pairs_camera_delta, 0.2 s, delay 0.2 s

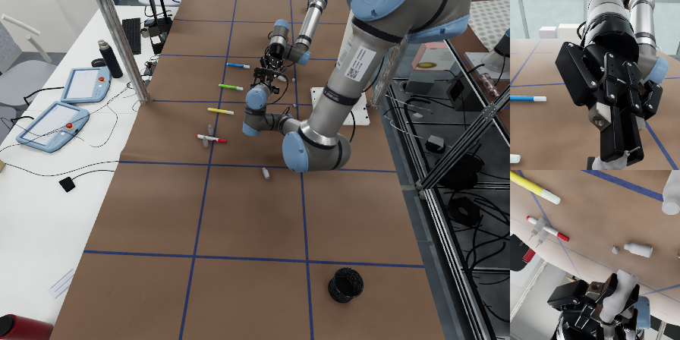R 69 -422 1322, -21 93 -31, 90 31 32, 15. L 59 -399 1362, 19 -42 89, 98 18 -12, 20. Camera 1006, 0 -57 -82

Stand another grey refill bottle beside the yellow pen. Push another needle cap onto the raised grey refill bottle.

R: position x=-6 y=+0 z=+3 rotation rx=+0.0 ry=-0.1 rz=+0.1 grip=-15 | L: rotation rx=+0.0 ry=+0.0 rz=+0.0 grip=-20
